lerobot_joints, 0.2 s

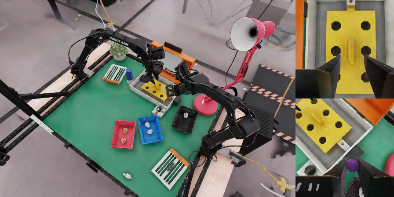R joints -28 79 58 -41 8 17, 175 -182 145, 33 33 -88, 69 -73 -2, 13. L joints 27 126 103 -46 10 28, 201 -10 98, -1 -41 -91, -100 4 -1, 33. Camera -389 -344 914, 46 31 -83, 55 -83 0
{"right_j1.pos": -27.6, "right_j2.pos": 79.3, "right_j3.pos": 57.7, "right_j4.pos": -41.5, "right_j5.pos": 8.0, "right_j6.pos": 17.4, "right_grip.pos": 17, "left_j1.pos": 27.3, "left_j2.pos": 126.3, "left_j3.pos": 103.1, "left_j4.pos": -45.8, "left_j5.pos": 10.1, "left_j6.pos": 28.4, "left_grip.pos": 42}

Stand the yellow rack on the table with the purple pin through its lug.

{"right_j1.pos": -27.6, "right_j2.pos": 79.3, "right_j3.pos": 57.7, "right_j4.pos": -41.5, "right_j5.pos": 8.0, "right_j6.pos": 17.4, "right_grip.pos": 0, "left_j1.pos": 26.9, "left_j2.pos": 128.9, "left_j3.pos": 103.9, "left_j4.pos": -44.5, "left_j5.pos": 10.2, "left_j6.pos": 28.0, "left_grip.pos": 41}
